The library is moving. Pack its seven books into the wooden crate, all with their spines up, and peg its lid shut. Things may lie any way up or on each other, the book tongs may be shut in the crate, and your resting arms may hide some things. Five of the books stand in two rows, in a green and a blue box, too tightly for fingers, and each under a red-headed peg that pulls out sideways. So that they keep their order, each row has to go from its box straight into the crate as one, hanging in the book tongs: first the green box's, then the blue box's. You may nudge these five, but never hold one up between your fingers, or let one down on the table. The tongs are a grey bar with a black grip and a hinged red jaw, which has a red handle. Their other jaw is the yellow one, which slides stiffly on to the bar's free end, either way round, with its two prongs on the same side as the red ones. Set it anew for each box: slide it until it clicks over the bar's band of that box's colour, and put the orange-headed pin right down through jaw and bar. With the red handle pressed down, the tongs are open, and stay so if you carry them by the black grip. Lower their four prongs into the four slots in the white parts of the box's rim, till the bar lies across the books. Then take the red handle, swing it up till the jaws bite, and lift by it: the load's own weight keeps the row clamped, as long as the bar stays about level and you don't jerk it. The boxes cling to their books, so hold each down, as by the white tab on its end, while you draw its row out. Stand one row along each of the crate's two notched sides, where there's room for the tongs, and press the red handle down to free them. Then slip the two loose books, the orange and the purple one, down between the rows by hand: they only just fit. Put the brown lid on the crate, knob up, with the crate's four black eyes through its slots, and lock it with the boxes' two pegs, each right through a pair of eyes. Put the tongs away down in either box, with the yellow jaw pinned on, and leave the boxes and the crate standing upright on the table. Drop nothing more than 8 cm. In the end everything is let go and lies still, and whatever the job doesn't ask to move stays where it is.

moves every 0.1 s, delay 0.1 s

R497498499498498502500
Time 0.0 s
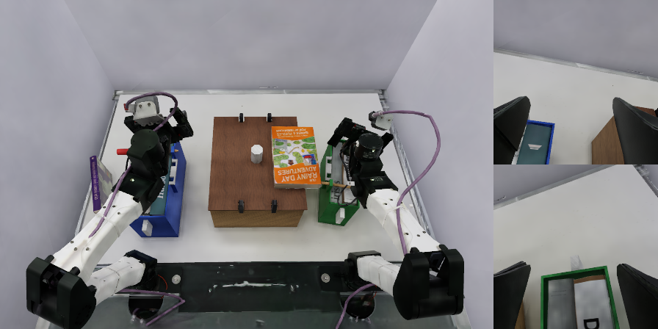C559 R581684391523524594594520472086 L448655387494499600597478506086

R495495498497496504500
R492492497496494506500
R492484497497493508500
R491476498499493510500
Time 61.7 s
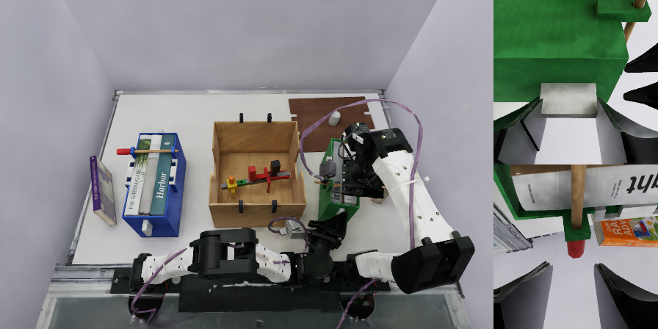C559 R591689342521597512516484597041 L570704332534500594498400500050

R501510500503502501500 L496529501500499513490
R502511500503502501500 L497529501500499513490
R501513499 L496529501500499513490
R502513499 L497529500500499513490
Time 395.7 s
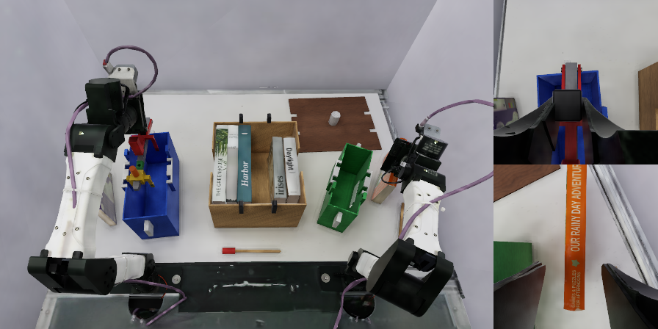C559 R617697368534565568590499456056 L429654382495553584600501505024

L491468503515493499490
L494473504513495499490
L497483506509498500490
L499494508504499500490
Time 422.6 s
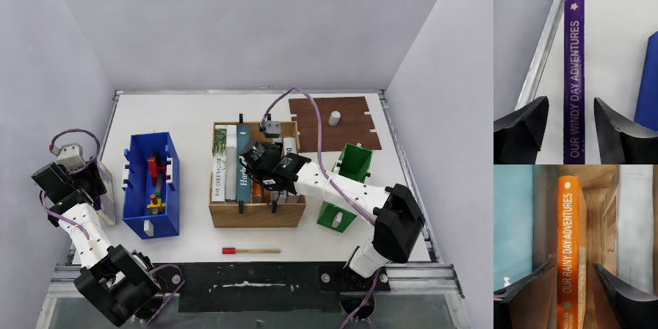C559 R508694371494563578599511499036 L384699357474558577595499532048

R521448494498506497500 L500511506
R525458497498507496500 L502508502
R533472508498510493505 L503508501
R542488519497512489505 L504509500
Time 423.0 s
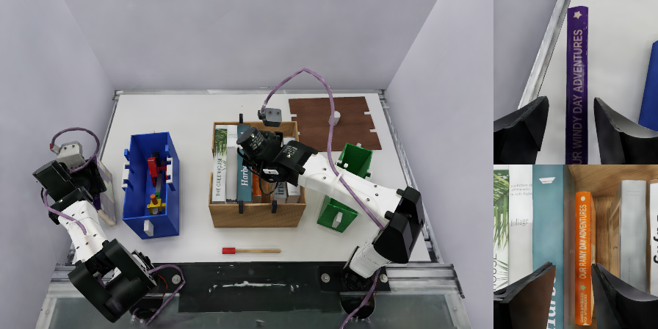C559 R508681370493562578599514497036 L383700359473557577595500533048

R548493530497515487500 L505510500
R538495523498512489500 L505508500
R537494522499510490500 L503504500499500499490
R538492521499510490500 L500500501500500500490
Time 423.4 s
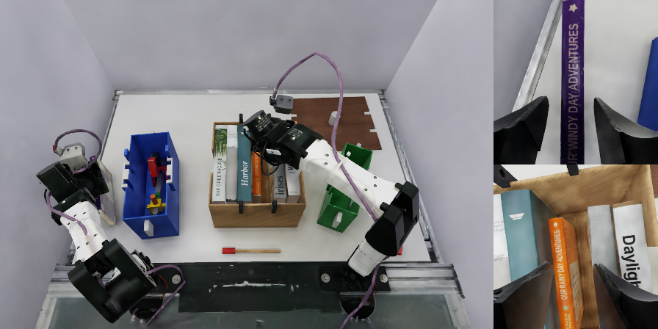C559 R517680380507564577598509484040 L384703359474558577595499532047

R542488529500511490500 L499499500500500500492
R537490523500510490500
R538493522500509490507 L500500500500500500483
R538494521500509490507 L500500500500500500483
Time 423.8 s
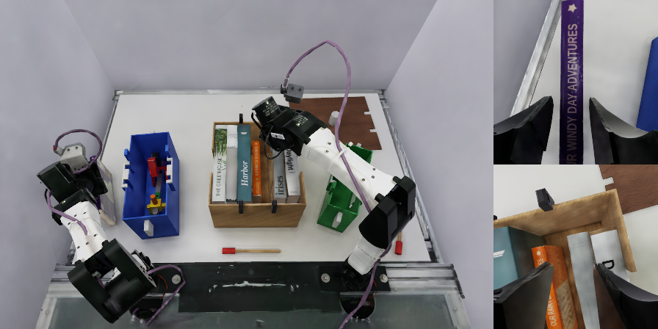C559 R526679389516563576596507474041 L384702359474558577595499532035

R542492528501510491505 L500500500500500500487
R537492523501508491500
R536493524502509492500 L499500500500500500477
R534493525503508493500 L500500500500500500478
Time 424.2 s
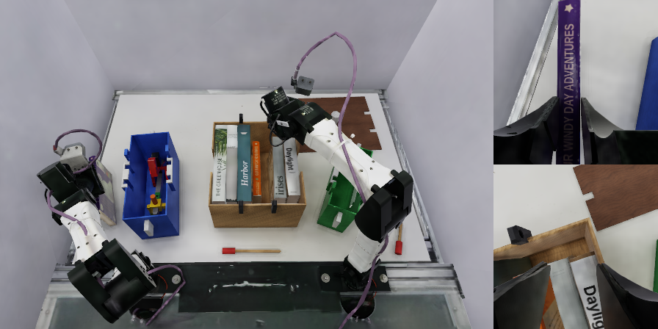C559 R535680396525562574594503465046 L384702359474558577595499532022

R536492533505510493500 L500500500500500500479
R532492526505509494500
R533495527504509494507
R533498526504509495507
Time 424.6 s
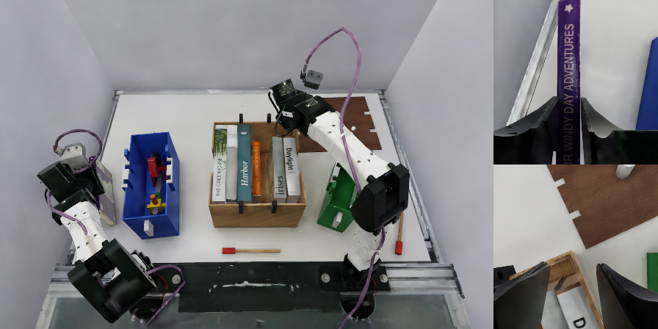C559 R542681404533560573591502458048 L384702359474558577595499532022

R538501530504510495505
R533499524503508495500
R533502523503508495500
R531504522502507495500
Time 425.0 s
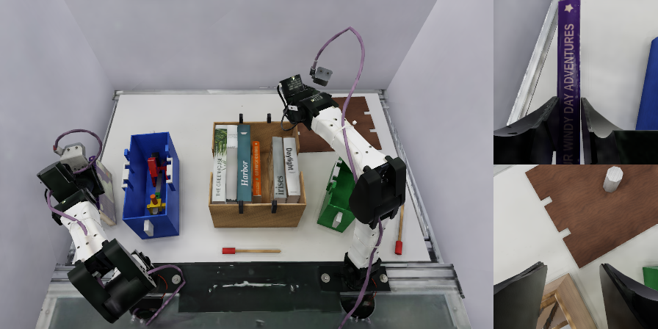C559 R551685412539558571587502450052 L384702359474558577595499532022

R535509526502508495500
R530508520501507495500
R531512519501507495507
R529513518501507495507
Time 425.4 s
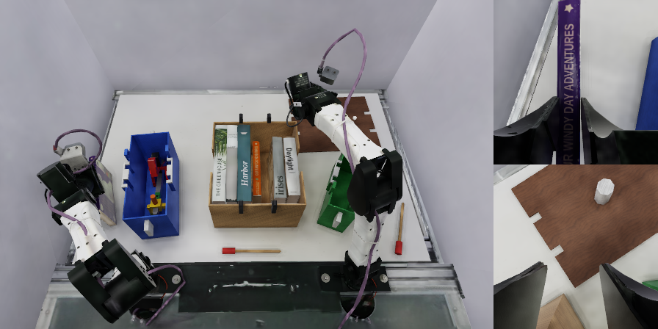C559 R558690419544557569583502445054 L384702359474558577595499532022

R533519521501507495506
R529519515500506495500
R530524512499506495500
R528527510499506495500
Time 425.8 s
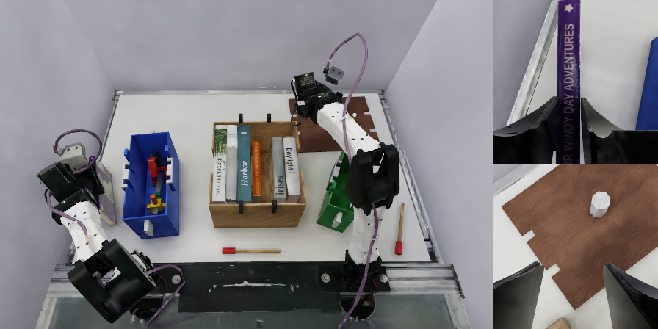C559 R564696425548556568580503441059 L384702359474558577595499532022

R529532513500506495500
R526527509499505494500
R528530508499505494500
R526527508500505494500
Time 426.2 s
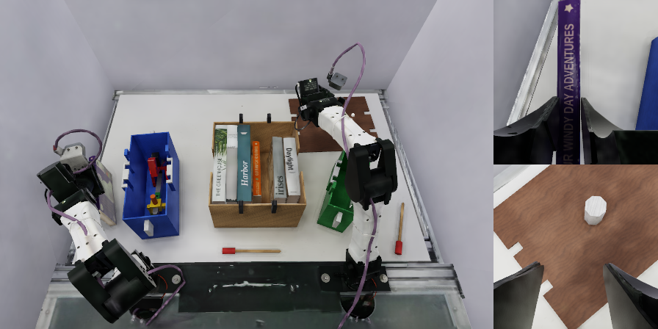C559 R569705429551555566578503438059 L384702359474558577595499532022

R525527509501505494500
R525528507500505493500
R523525504500504493500
R519518502500504493500
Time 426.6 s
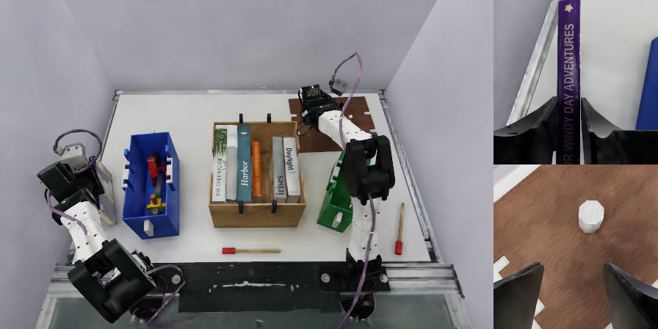C559 R574714432554553565576503435059 L384702359474558577595499532022

R517512502501504494500
R516510501500504494500
R517510499499504494500
R517511497498503494500
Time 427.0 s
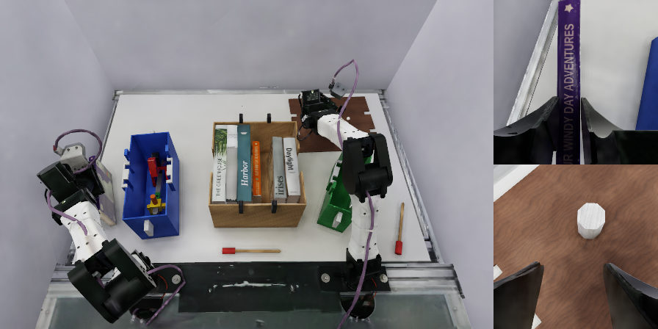C559 R575717434555551566575504434059 L384702359474558577595499532022

R517512496498503494500
R516512496497503494500
R515511496497503494500
R514508496497503494500
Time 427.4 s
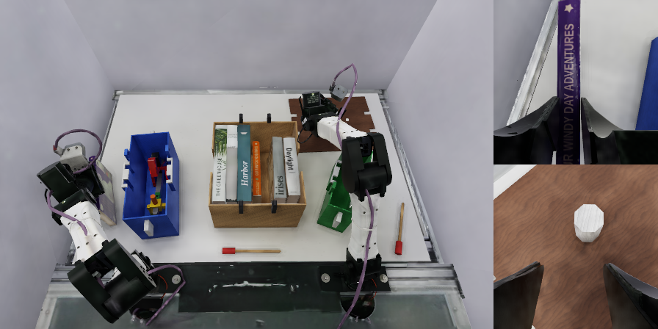C559 R576720434556549566575504434059 L384702359474558577595499532022

R513505495497503495500
R513503494497503495500
R513503493496503495500
R513503493496503495500
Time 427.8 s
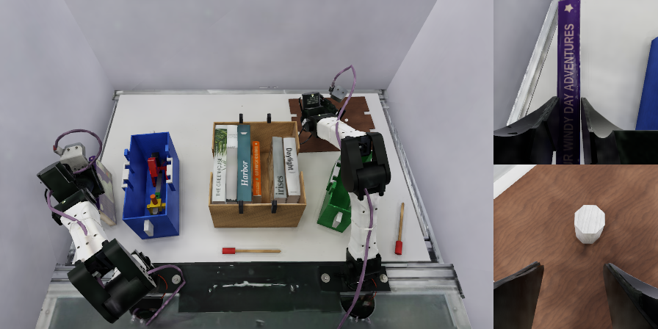C559 R577720435557549566574504433059 L384702359474558577595499532022

R512503493496502495500
R511504493496502496500
R508504494496501497500
R504502496497501498500
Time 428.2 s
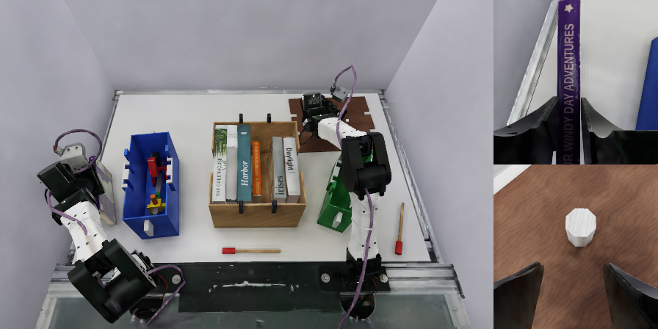C559 R580721434560548564573501432059 L384702359474558577595499532022

R501502497
R499502498
R499501499
R498500500
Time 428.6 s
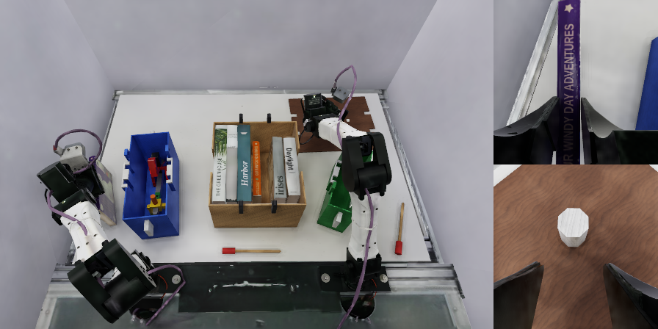C559 R581722433561548563573498431059 L384702359474558577595499532022

R498499501
R498498502
R498497502
R498497502
R498497502
R498497502
R499497502
R499497502
R499497502
R499497502
R499498502
R500498502
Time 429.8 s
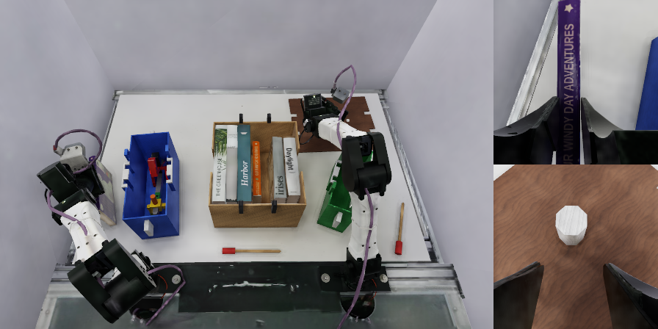C559 R581722433561549563573497431059 L384702359474558577595499532022

hold
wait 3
R504504507501500501500 L499485501
R509508514502500501500 L499471501501500501490
R513511519 L499463502
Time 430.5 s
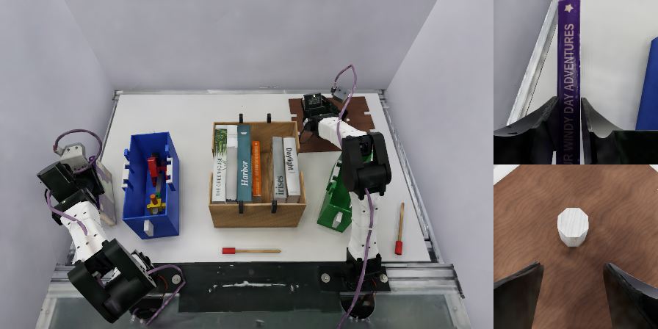C559 R581721434561548563573498431059 L384702358475560576595498533022

R517514521503500501500 L498455504502500502490
R516511519 L500446508505500504490
R512507519503499501500 L504441510506500504490
R507503517503498501500 L509438512507500504490
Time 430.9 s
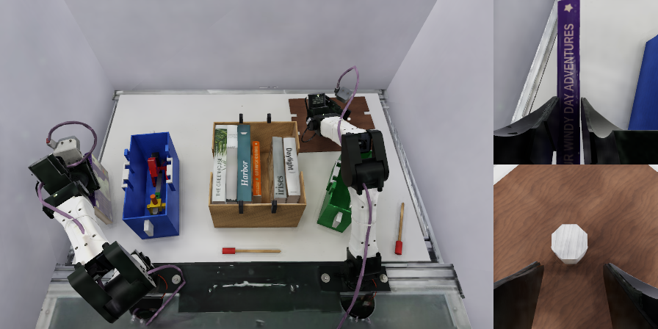C559 R586727438562548561571498429059 L384693359474560575594499533022

R505501516503497501500 L512436512507500504490
R505503513502497501500 L512435511507500504490
R505503510502498501500 L508447508506499503490
R503501508 L508448507506499503490
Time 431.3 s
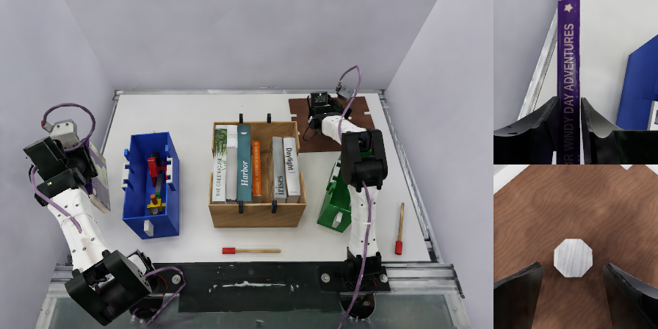C559 R588728441562548562571499430059 L388678363474557578595500532022

R501500506 L509450506506499502490
R500498506 L513445508505500502490
R500498506 L510450508506500503490
R500498506 L512449507507500503490
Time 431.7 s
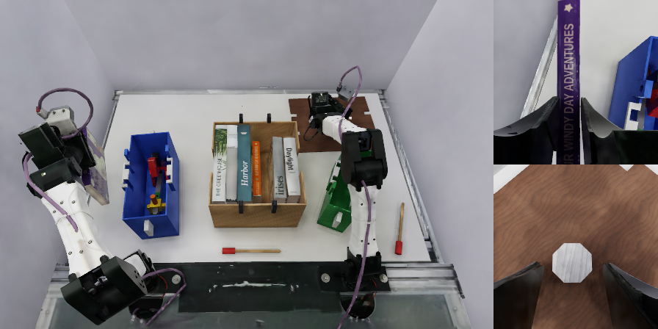C559 R588728441562548562571499430059 L391667365474556579595501531022

R500499505 L515451506506500502490
R501500503 L519446507506500501490
L515452507507500502490
R500501500500499500492 L518454505507500501490
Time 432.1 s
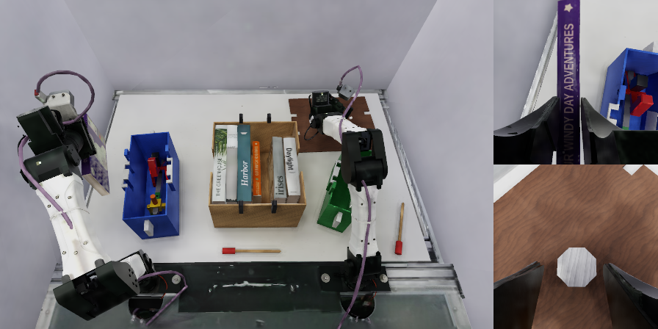C559 R588727443561547564572501431059 L396656367475555580596501529022

R500501500499500500492 L522458503507499500490
R500502499499500500494 L529453505507500500490
R500502498 L523458505508500500490
R500501498499500500484 L524460504508499500490
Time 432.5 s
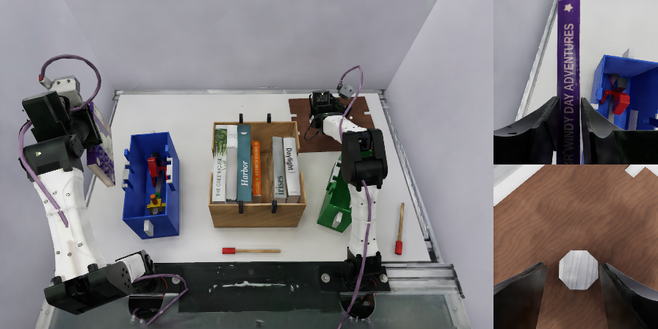C559 R588727443560547564573501431052 L405648369479554582597499526022

R500501498499500500484 L527464503508499499490
R500501498499500500488 L534463505508500499490
R500501498 L528466505509500499490
R500501498499500500463 L526467504509499499490
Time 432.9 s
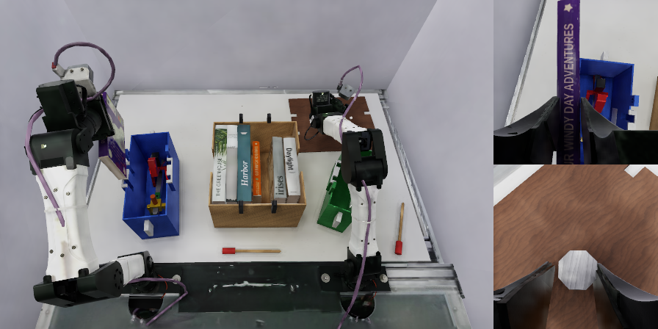C559 R588727443560547564573501431037 L415643371483553583598498521022

R500501498499500500463 L526469503509498500490
R499501499500500500469 L534468505510499500490
R499501499500500500469 L528470504510500500490
R499501499500500500469 L526470504510499499490
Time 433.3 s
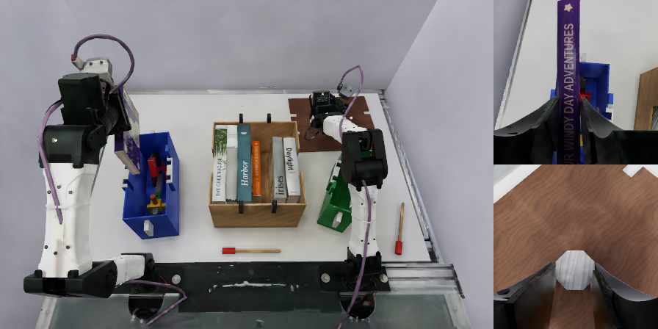C559 R588727443560547564573501431032 L427640373487552585599498516022

L525470504510498500490
L533468505510499500490
L528471504509500499490
L526472504509499498490
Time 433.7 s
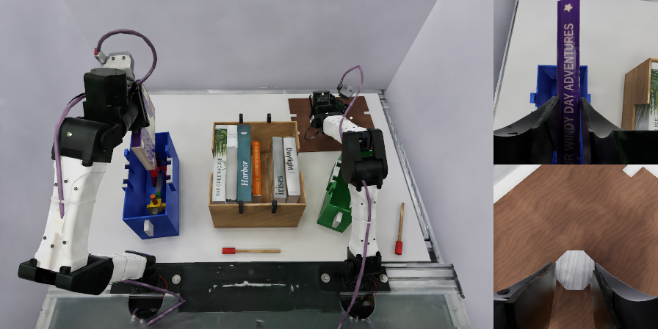C559 R588727443560547564573501431032 L439637374491550586599499511022

L525473504509498499490
L532472504509499499490
L528473503509499498490
L526475502509498498490
